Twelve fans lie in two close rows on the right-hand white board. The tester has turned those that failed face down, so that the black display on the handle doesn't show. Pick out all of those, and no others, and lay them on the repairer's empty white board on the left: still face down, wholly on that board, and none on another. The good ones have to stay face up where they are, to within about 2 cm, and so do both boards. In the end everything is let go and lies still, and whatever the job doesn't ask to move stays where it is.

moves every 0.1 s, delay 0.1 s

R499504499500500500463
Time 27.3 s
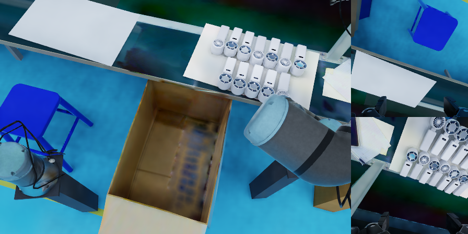C564 R631669427498588548400500494087 L345667405498587548400502491088

R499507498500501500463
R495525495498504500463
R491542491497506500490
R486567486495510500478
R482587482494512500493
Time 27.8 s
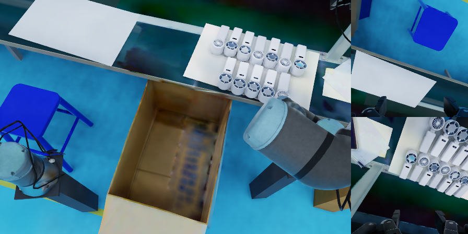C564 R630674426499589547400500497054 L345667405498587548400502491088

R479602479493514500500
R477611476492515500500
R476616475492516500500
R476618474492517500500
R476618474492517501500
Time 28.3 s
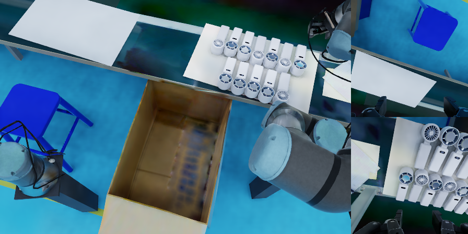C564 R623704420504592539401500511050 L345667405498587548400502491088

R476618474492517501500
R477610475492515501500
R479600477493514501500
R483577481495511501500
R488556486496508501500
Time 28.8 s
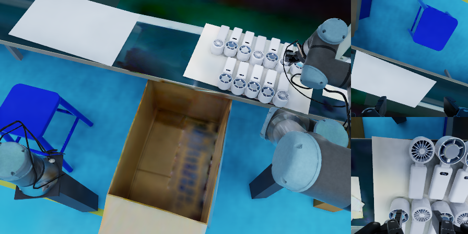C564 R616738414509595531404500528050 L345667405498587548400502491088

R492534491498505501500
R496519494499503500500
R498510497
R499505498
R500502499
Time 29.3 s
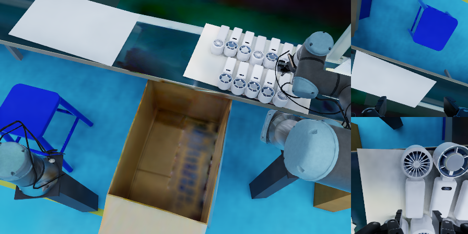C564 R613749411510596528406500533050 L345667405498587548400502491088

hold
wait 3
R500502500 L503501501
R500505500 L505502502500502500500
R501515499 L518508506500506500500
R501525499500501501500 L529514511500510500500
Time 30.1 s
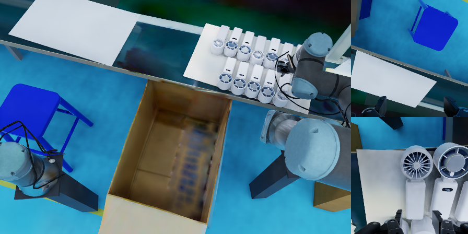C564 R613750410510595528406500533050 L346667405498587548400502492088

R501535499 L542522518499515500500
R501542499 L552529524499519500500
R500541499 L558534528499523500500
R500537499 L562537530499525500500
R499528499 L564538531499526501500
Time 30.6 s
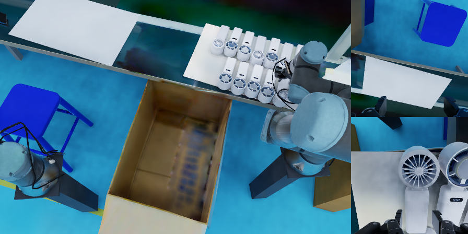C564 R614760410510596528406500534050 L358674410506588548400502508088

R499519500 L565539532499526501500
R499511500 L566539532499527501500
R500506500 L566539533499527501500
R500502500500500500460 L566539533499527500500
R500501500500500500460 L565539533499527500500
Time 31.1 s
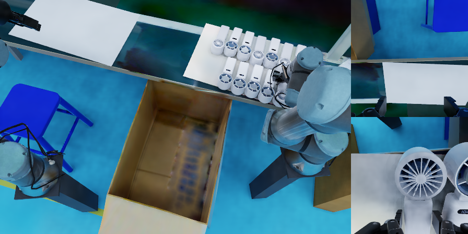C564 R614765410510596528406500534050 L378685419517588543406502534088

R500499500500500500460 L565539532499527500500
R500498500 L565540532500527501500
R500483500500500500460 L565540532500527501500
R500467500500500500460 L565540532500527501500
R500451501500500500460 L565539532500527501500
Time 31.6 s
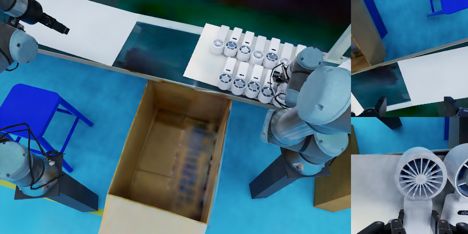C564 R614765410510596527406500534042 L398697428528589536419501559088

R500439501 L566538533500526501500
R490446504500497500490 L566538533500526501500
R481455507500494500490 L566538533500526501500
R456470518500483500490 L566538533500527500500
R434482527500474500490 L565538533500527500500
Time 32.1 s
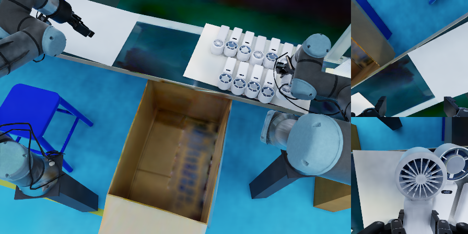C564 R612750411509596528405500532042 L418709437536589527438501579088

R413490537500463500490 L565538533500527500500
R399495544500455500490 L565538533500527501500
R390497549501450500490 L565538533500527501500
R385498551501447500490 L565539533500527501500
R383499551501446500490 L565539533500527501500
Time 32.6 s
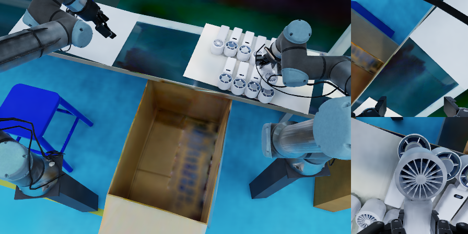C564 R587747423498596529400500494042 L437721446541590516463501593088

R382500551501445500490 L565539532500527501500
R382500551500444500490 L565539532500527501500
R382500551500444500490 L565539532500527501500
R382500551500444500490 L565539532500527501500
R382500551500444500490 L565539532500527501500
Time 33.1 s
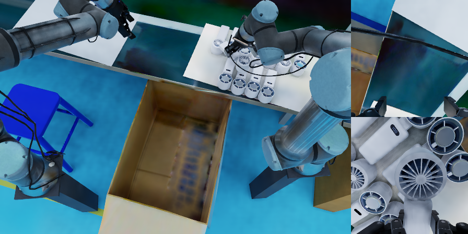C564 R553747440483596523419500441042 L457732456543590504490500600088

R382500549500447500490 L565539531500526501500
R382500548500450500490 L564539531500526501500
R389500542500461501490 L562534526500523500500
R396499536500470501490 L559530521500520500500
R416499526500481501490 L551521513500514500500
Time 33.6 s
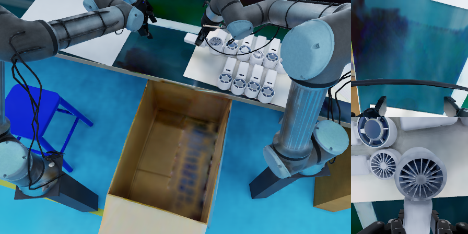C564 R519747456474596511460500408042 L476743464541591492517500599088

R434499519500489500490 L543514506500509500500
R457499511500494500490 L531508502500505500500
R474499507500497500490 L521505499
R486499504 L513503499
R493499502 L507501499
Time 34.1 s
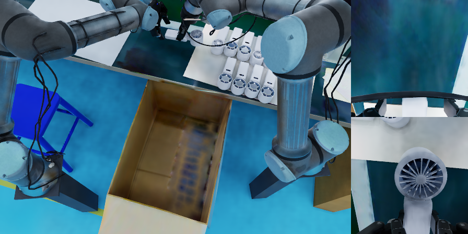C564 R501747463472596508473500404042 L488748466541591489526500596088

R496499501 L504501500500500500460
R498498501 L502500500500500500460
L501500500500500500460
hold
L500500500500500500460
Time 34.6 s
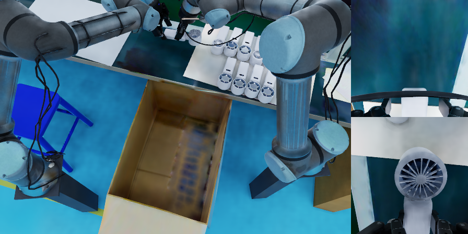C564 R499747463472596507473500404042 L489748466541591488527500596068

L500500500500500500460
L500500500500500500460
L500500500500500500460
L500500500500500500460
L500500500500500500460
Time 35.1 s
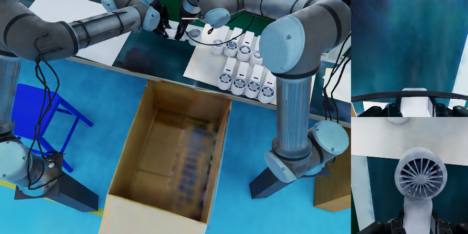C564 R499747463472596507473500404042 L489748466541591488527500596042

R500500500500500500514 L500500500500500500460
R500499500500500500509
R500492500500500500509
R500485500500500500509
R502470499500500500505 L498500500
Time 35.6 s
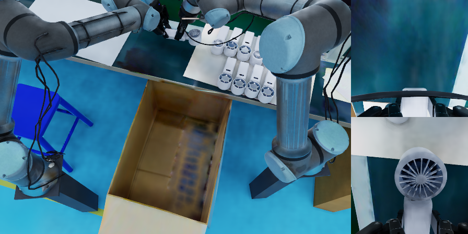C564 R500746463472596507473500404048 L489748466541591488527500596042

R503456500 L497500501
R514458497 L483500504
R525463494 L470500507
R546475491500504500500 L445501512500497500490
R563485488500508500500 L426499515500493500490
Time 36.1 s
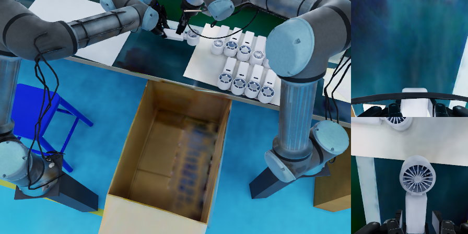C564 R502736462472596508473500404050 L486748467540591488527501596042

R579493489500517500500 L409500517500485500490
R588497490500525500500 L398501519501478500490
R595502493500532500500 L392503518501471500490
R598505494500538500500 L388504518501467500490
R600510495500541500500 L386505518500464500490
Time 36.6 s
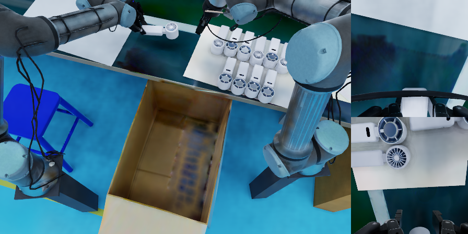C564 R525733459474596513455500411050 L460749473541591495510500599042

R600513496500543500500 L385506517500462500490
R601516496500544500500 L385506517500461500490
R601517496500544500500 L385506517500461500490
R601518496500544500500 L385506517501461499490
R601519496500544500500 L384506516501461499490
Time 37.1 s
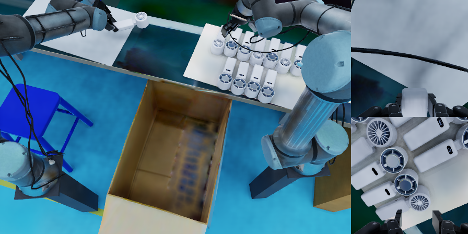C564 R556737457482596523421500439050 L426752480540591511471501596042

R602519496500544500500 L384506516501461500490
R602520495500544500500 L384506516501460500490
R602520495500544500500 L384506516500460500490
R602519495500544500500 L384506516500460500490
R601519495500544500500 L384506516500461500490
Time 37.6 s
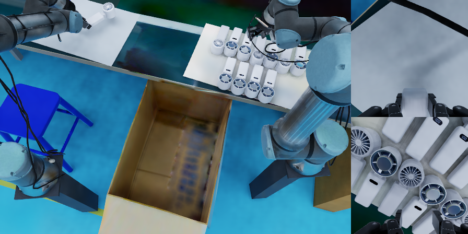C564 R586742455494596528402500480050 L392754487532591527435500576042

R601519495500544500500 L384507516501461500490
R592517495500540500500 L394508514500464500490
R583516496500537500500 L404508513500468500490
R563512496500528500500 L428505510500476500490
R545509497500520500500 L448503507501483500490
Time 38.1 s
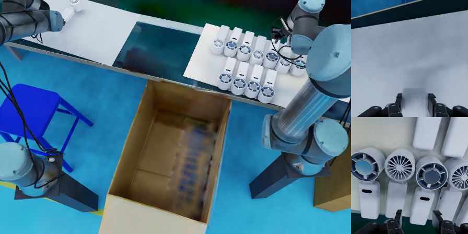C564 R615747453507596529403500524050 L359756493519591537411500546042

R527507498500512500500 L468501504501489500490
R515504499500507500500 L482500503501494500490
R508503499500503500500 L490500502500497500490
R504502499 L495500501
R502502499 L497499501
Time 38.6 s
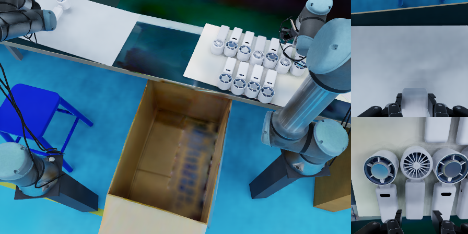C564 R623749452510596528407499537050 L350757494515591539407500536042

hold
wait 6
R499502500 L500502500
R499504500 L500504500
R499515501 L500511500
R499525500500501500500 L500517500
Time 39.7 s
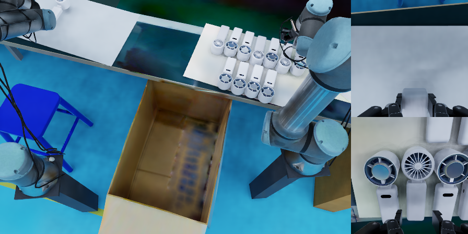C564 R624750452510596527407500537050 L349757495515591539406500535041

R500535500 L500522499
R500541500 L500524499
R500540500 L500522499
R500536500 L500519499
R500527500 L500514499
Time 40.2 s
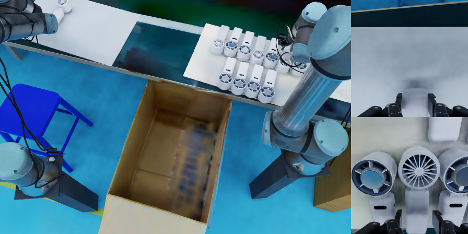C564 R624760452511596527407500537050 L349762495515591539406500535041

R500519500 L500510499
R500511500 L501507499
R500506500 L501504499
R500503500500500500460 L501502499500500500525
R500501500500500500460 L500500499500500500525
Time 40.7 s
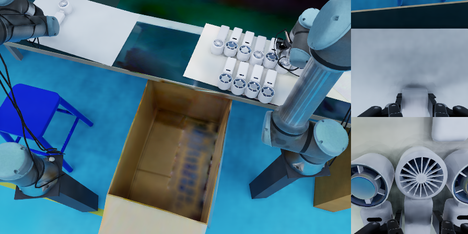C564 R624765452511596527407500537050 L349765495515591539406500535041

R500499500500500500460 L500494499500500500525
R500497500 L500488499500500500525
R500482500500500500460 L500469500500500500523
R500467500500500500460 L500451500500500500507
R500450501500500500460 L506445500501501500521
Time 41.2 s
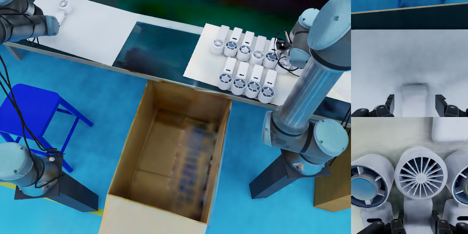C564 R624765451510596527407500537042 L349763494515591539406500535066

R500439501 L511445499501502500521
R490446501500497499490 L536458494501509500521
R480455502500494499490 L558471490500515500522
R453470504500483499490 L584482487500524500509
R429482505500474500490 L602490483500531500500
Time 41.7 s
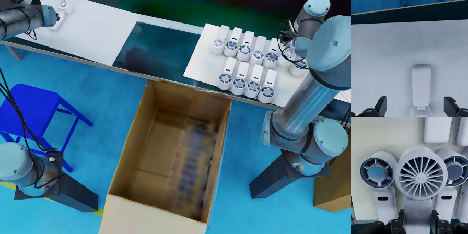C564 R622750452510596527406500535042 L356750493517591538409500541087

R406489506500463500490 L613494482500537500500
R391494505500454500490 L619496480500540500500
R381497504500449500490 L622497480500542500500
R377498503500446500490 L624498479500543500500
R374498502500444501490 L625497479500543499500
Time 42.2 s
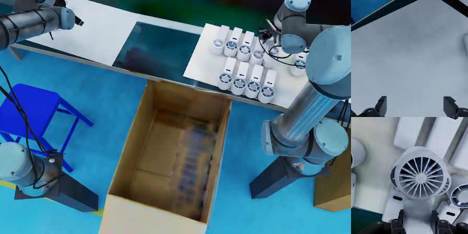C564 R595747454500596529400500497042 L389749487530591529430500571087

R373498502500443501490 L625497480500543499500
R373498502500443501490 L625499479500543500500
R373499501501443500490 L625499480500543500500
R373499501501443500490 L625499479500543500500
R373499501501443500490 L624499479500543500500
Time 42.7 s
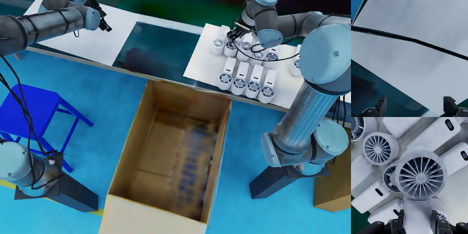C564 R557747457483596523419500442042 L426748480540591513468500595087

R373499502500446500490 L624499479500542500500
R374499503500449500490 L624499479500542500500
R383499506500460501490 L621499478500537500500
R391499509500469501490 L618498477499532500500
R413499509500480501490 L603498479499523500500
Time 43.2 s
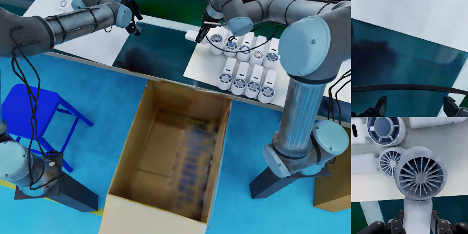C564 R520747460474596512460500408042 L463748473541591496511500599087

R432499509500488500490 L589499480499515500500
R456499506500494500490 L565499485500508500500
R473499504500497500490 L545499489500504500500
R485498502 L527499493
R493498502 L515499496
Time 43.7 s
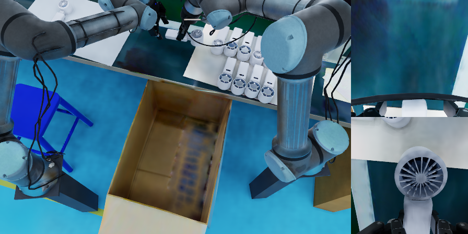C564 R501747463472596508473500404042 L487748467540591489526500596087

R496498501 L507499498500501500460
R498499501 L503499499500500500460
L501499499500500500460
hold
L499499500500500500460
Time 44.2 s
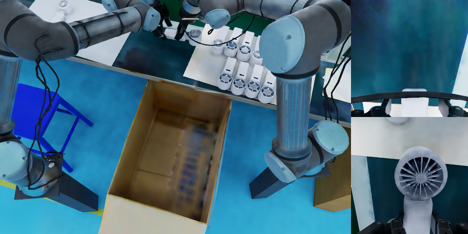C564 R500747463472596508473500404042 L490748466540591489527500596068

L498499500500500500460
L498499500500500500460
L499499500500500500460
L499499500500500500460
L499499500500500500460
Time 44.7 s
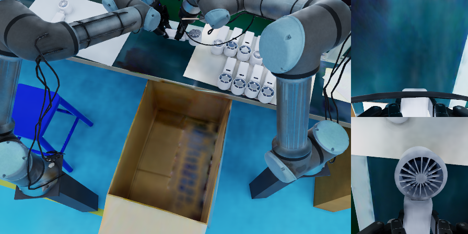C564 R499747463472596508473500404042 L490748466540591489527500596042

R501499500500500500514 L499499500500500500460
R501499500500500500509
R501492500500500500509
R501485500500500500509
R502469499500500500505 L499500501
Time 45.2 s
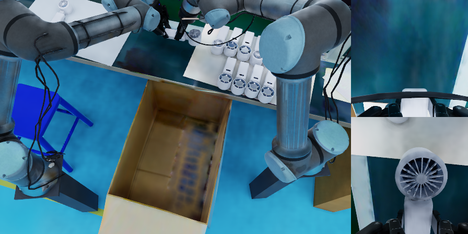C564 R500747463472596508473500404048 L489748466540591489527500596042

R502455500 L498500501
R513456497 L484501504
R523462495 L470501507
R542473493500505500500 L445501512500496499490
R559484491500510500500 L425501516500491499490
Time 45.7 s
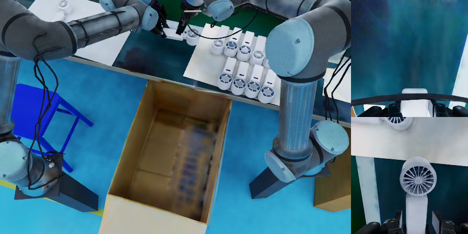C564 R502736463472596508473500404050 L486748467540591489527500596042

R573492493500521500500 L407503517500481499490
R583496496500531500500 L396504517500472500490
R589502500500540500500 L388507516500463500490
R593506503500546500500 L384509515500457500490
R595512505500550500500 L382510514500453500490
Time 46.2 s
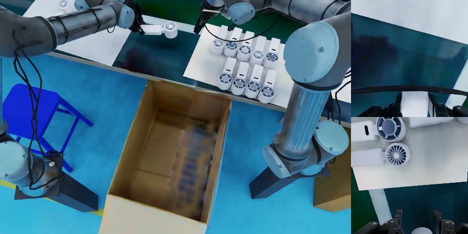C564 R524733460475596514451500413050 L459749473542591497506500600042

R596516506500553500500 L381510513500451500490
R596520506500554500500 L381510513500450500490
R596523506500555500500 L380510513500449500490
R596524506501555500500 L380510513501449500490
R597525506501555500500 L380511513501449500490
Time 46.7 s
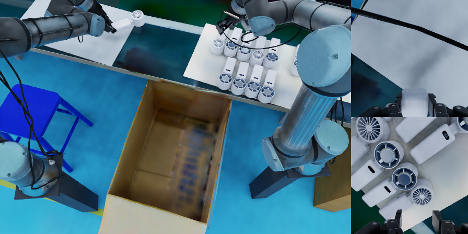C564 R553738461486596525413500451050 L423752479538591518456500590042

R596525506501554500500 L380511513501450500490
R596525505501554500500 L380510512501450500490
R588523505500549501500 L390509511500454500490
R580521504500545501500 L401508510500458500490
R560515503500534501500 L425506508500469499490
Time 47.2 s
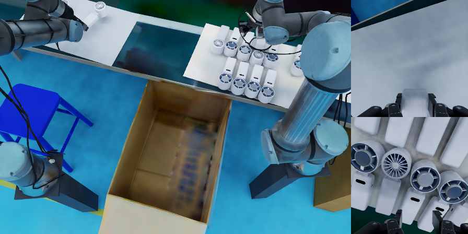C564 R581746462502596529400500505050 L388755484523591534417500556042

R543511501500524500500 L447505506500478500490
R526508500500515500500 L468504503500486500490
R514505500500508500500 L482504502500492500490
R507503500500504500500 L491503501500496500490
R503502500 L496503500
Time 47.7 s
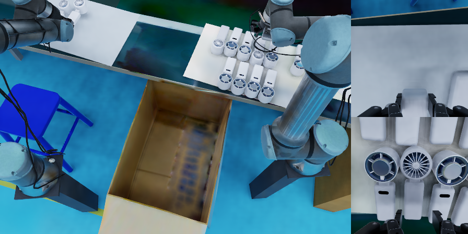C564 R594749463509596528404500530050 L372756486515591539407500536042

L498503500
L499502500
L499502500
hold
hold
